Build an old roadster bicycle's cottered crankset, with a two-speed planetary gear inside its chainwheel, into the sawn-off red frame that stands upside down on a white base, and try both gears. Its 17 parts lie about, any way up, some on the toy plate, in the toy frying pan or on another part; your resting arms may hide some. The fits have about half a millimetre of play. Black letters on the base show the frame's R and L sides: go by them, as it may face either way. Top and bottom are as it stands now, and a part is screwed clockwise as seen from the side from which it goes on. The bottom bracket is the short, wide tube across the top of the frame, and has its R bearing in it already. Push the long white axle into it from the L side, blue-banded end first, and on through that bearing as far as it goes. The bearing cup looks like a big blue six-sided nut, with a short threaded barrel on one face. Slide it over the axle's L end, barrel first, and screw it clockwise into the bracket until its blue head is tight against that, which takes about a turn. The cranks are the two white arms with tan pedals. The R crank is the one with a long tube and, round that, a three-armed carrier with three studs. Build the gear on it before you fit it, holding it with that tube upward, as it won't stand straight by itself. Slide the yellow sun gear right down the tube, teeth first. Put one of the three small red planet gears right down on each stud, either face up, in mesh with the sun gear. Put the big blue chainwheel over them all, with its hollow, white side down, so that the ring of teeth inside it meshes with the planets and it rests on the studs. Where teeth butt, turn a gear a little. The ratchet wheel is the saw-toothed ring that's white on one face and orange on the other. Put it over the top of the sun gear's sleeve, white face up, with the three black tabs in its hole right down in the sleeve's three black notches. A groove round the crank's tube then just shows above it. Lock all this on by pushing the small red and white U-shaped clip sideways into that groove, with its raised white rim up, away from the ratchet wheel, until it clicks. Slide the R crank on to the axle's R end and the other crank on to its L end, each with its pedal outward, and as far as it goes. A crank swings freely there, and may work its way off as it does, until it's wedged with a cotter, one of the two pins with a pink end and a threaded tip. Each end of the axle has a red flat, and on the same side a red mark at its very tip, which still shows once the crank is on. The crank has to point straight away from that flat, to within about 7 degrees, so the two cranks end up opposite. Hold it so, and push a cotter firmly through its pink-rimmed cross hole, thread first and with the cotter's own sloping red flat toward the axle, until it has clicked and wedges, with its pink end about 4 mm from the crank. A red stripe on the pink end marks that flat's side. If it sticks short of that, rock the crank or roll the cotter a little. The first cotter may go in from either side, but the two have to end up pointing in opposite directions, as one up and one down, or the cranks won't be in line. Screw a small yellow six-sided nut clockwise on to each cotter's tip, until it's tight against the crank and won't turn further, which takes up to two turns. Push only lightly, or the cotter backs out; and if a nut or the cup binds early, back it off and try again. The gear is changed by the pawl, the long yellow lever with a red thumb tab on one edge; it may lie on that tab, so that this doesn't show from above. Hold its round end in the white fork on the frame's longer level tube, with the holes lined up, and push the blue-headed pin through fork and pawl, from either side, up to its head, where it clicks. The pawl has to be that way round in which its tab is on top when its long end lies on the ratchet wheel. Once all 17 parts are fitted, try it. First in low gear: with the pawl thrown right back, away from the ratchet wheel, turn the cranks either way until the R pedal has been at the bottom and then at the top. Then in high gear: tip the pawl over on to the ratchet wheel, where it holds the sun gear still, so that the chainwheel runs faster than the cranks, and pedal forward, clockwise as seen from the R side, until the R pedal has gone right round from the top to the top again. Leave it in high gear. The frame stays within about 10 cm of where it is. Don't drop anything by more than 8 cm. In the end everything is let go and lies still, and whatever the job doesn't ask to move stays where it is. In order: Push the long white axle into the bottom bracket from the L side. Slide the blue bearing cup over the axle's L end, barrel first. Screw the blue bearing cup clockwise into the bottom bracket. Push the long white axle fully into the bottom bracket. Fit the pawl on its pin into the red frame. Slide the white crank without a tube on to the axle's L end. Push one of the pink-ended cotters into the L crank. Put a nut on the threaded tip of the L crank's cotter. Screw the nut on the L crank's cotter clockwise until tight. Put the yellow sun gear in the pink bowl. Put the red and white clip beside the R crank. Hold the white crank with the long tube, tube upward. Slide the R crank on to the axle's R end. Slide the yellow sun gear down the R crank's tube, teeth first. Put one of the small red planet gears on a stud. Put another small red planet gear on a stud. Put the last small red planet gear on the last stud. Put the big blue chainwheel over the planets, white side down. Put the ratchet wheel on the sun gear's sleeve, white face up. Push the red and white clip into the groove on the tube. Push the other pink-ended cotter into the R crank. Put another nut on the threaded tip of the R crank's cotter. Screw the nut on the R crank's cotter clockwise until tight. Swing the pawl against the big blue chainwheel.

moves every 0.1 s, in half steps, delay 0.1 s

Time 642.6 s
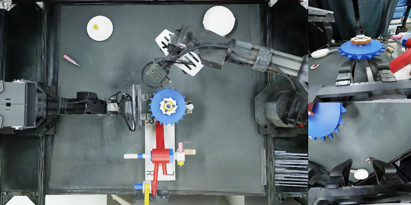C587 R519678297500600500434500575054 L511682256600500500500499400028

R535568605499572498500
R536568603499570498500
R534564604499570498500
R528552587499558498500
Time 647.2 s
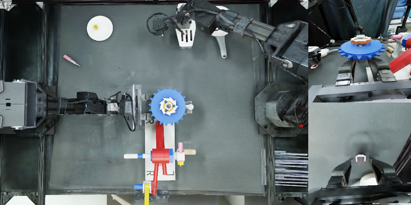C587 R528707326501600499499501600050 L511682256600500500500499400028

R499504498
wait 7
R500502500500500500495
R500502500500500500495
R500502500500500500492
R500502496500500500492
R500502496498500501492
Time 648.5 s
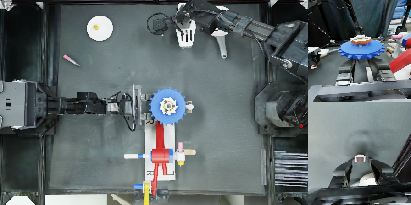C587 R528708326501600500499500600043 L511682256600500500500499400028

R500502496498500501492
R502502495497500499492
R501502493497500499492
R502502495499500498492
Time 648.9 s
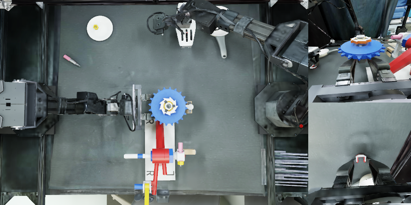C587 R528708327500600500500500600034 L511682256600500500500499400028

R501502497499500498495
R500502496497500499495
R500502496497500499506
R500502496
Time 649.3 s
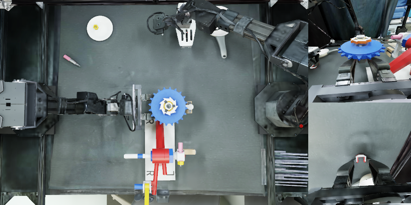C587 R528708327501600500500500600033 L511682256600500500500499400028

R500500496
R500502496
R500502496
R500502496
R500502496
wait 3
R500502496
hold
R500502496
hold
R500502496
R500500496
R498476496
R500454496
R498434501
R490418507504498504500
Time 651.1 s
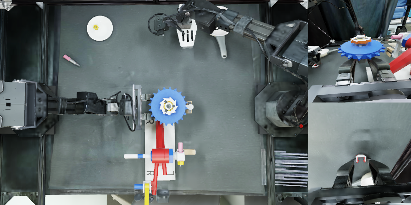C587 R530706325504600497501503600033 L511682256600500500500499400028

R488432508506498508500
R488452508506500508500
R489468510505500506500
R491472509505500506500
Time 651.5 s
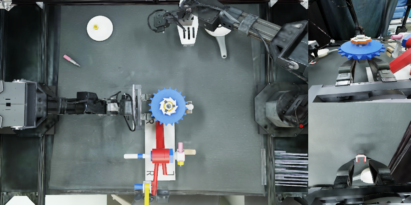C587 R529700325504600497500503600033 L511682256600500500500499400028

R488472508505498506500
R490472507505498506500
R490476507504500504500
R494486505
